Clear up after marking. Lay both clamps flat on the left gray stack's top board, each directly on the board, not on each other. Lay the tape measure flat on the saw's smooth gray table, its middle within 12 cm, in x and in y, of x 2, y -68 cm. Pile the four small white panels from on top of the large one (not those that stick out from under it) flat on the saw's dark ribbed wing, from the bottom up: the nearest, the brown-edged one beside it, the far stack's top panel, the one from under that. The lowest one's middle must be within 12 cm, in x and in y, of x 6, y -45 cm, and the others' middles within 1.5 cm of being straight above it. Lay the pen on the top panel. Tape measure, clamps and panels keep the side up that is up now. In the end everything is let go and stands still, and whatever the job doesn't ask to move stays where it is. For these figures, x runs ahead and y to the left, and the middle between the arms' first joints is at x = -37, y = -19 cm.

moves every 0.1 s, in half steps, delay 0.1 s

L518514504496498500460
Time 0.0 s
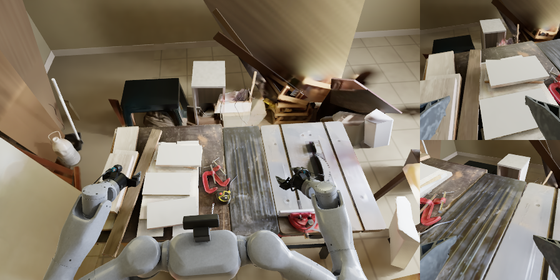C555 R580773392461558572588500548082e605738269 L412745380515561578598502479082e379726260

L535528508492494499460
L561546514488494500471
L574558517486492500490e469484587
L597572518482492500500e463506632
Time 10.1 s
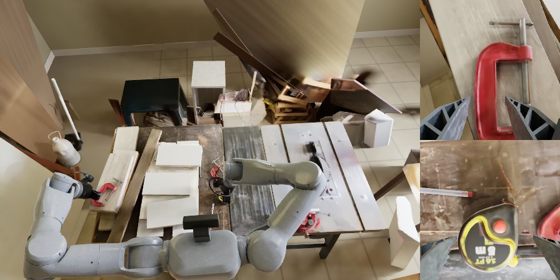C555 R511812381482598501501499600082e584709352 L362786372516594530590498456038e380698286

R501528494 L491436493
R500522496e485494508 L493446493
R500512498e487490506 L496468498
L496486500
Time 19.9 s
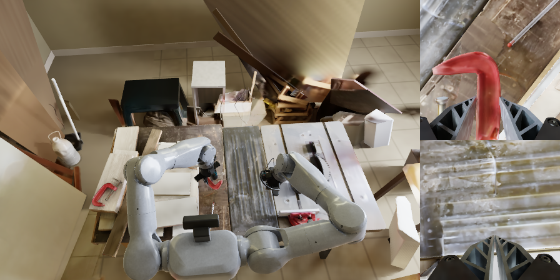C555 R557799381476597501502499600000e607711317 L494797393510599486423499436024e437697354

R374504458498490502500 L470386510502472498490
R374506458498490502500 L443422517502454498490e436466466
R374508458496490501500 L429462517502442498490e427482471
R374508458496488501500 L420488512500436498490
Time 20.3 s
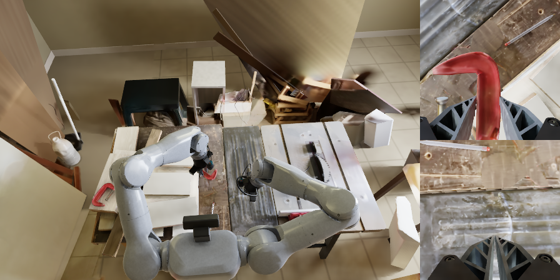C555 R530798374473596500497499600000e600705328 L483783396514599491447499415024e428689348

R374508458498488500500 L420490514500436498490
R380508459498490500500 L420492514500436498490
R388506460498488502500e436502577 L419492516500436498490
R402506466498490502500e437504567 L418492514500438498490
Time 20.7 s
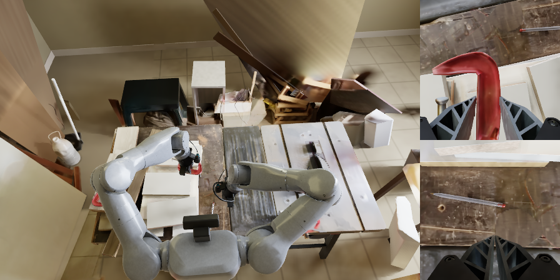C555 R504798367471596498491499600000e588702343 L467782399516599498493499400024e415688342

R411506469498492502500 L415492516502436498490
R426506477500492500500 L411492515500436498490
R438504480500494500500 L407492517500438498490
R453502486 L397494519502436498490
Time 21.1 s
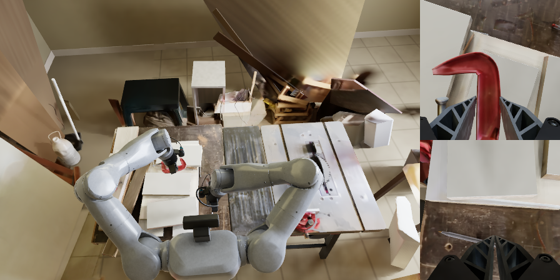C555 R488799362470595497488499599000e577702353 L448782402515599506539500408024e404690335

R463502489500496500500e458484517 L389494520502436498490
R480502496e471480506 L380492521500440498490
L376490525500444498490
L380492525502452498490e486498480
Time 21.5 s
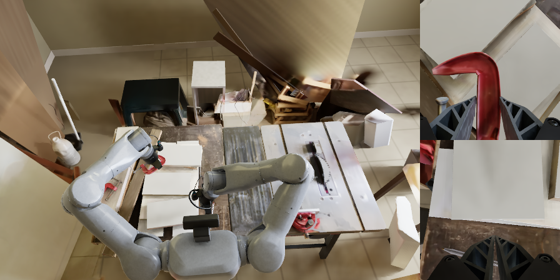C555 R484799361470595496486500599000e571700356 L423781406510599512575500434024e396692330

L388494524502460498490e498492488
L392490523502466502490
Re490484497 L401490520502470500490
Re488482497 L411496517502474498490
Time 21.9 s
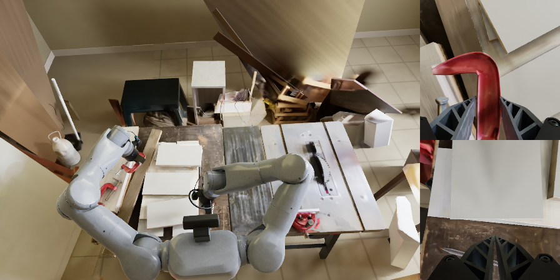C555 R484799361469595496486500599000e571700355 L401781410507599515589500455024e394693328

L417498516502476498490e512496514
L430506513500480498490e518496518
L432512512500484504490
L459528509500488500490
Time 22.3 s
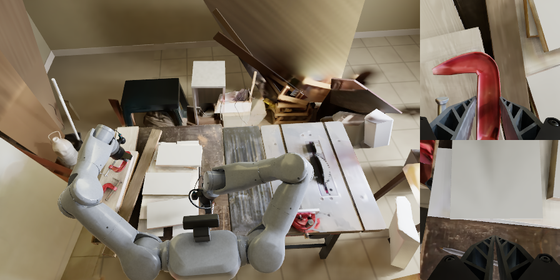C555 R484799361470595496486499599000e570698355 L385782413505599516595500469024e395694331

L479538505500492498490
L492536503e510506515
L498530502e514500516
Re492488497 L496522501
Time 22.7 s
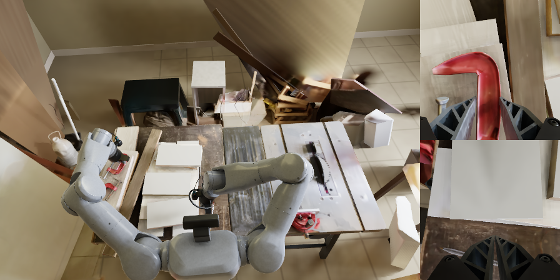C555 R484799361470595496486499599000e570698355 L383790414505599516596500472024e395697333

Re492488497 L500516502
L502506502
L504502500
L504502500
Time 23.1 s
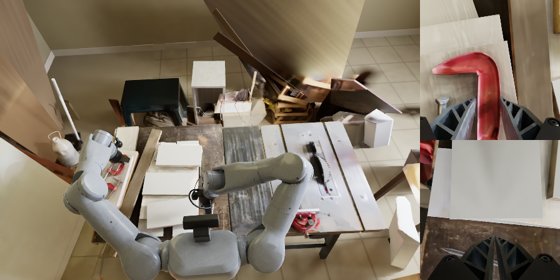C555 R484799361470595496486499599000e569696355 L382791414504599516596500472024e396697334

L504502500
L504502500
L504502500
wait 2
L504502500500500498517
L504500500500500498517
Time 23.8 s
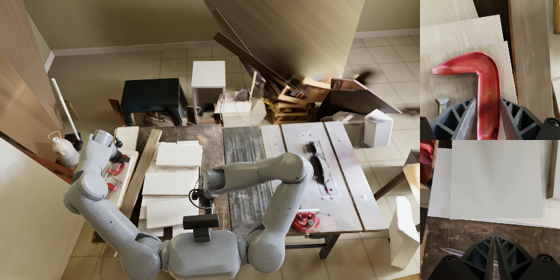C555 R484799361470595496486499599000e569696355 L382792414505599516596500472033e396697334

L502498498500500500512
L500496498
L500478498e518480502
L500462500e522470501
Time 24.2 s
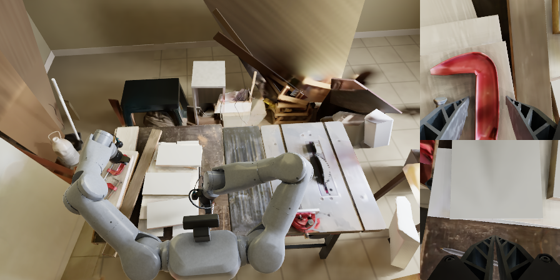C555 R484799361470595496486499599000e569696355 L383791413505599516596499473039e397696333

L508452481502512500500
L521454460504522499500
L537472430505536495500
L548488409505548493500
